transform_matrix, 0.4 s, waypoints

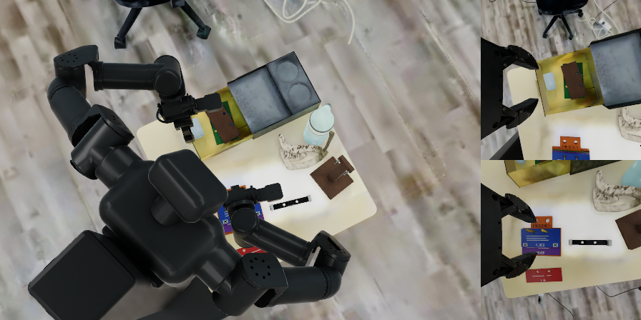R 172 -55 78, 0 0 -100, -53 -85 0, 78. L 246 251 107, 4 -3 -100, -54 -84 0, 77. Camera 9 -213 1981, 14 14 -98, 69 -72 0
right matrix: 0.845 -0.534 0.001 0.172 -0.534 -0.845 -0.003 -0.055 0.002 0.002 -1.000 0.078; gripper: 0.078
left matrix: 0.840 -0.542 0.042 0.246 -0.541 -0.841 -0.027 0.251 0.050 0.000 -0.999 0.107; gripper: 0.077

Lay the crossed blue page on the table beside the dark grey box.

right matrix: 0.846 -0.533 0.001 0.172 -0.533 -0.846 -0.002 -0.054 0.002 0.001 -1.000 0.026
left matrix: 0.840 -0.541 0.042 0.246 -0.541 -0.841 -0.028 0.250 0.050 0.001 -0.999 0.107; gripper: 0.078
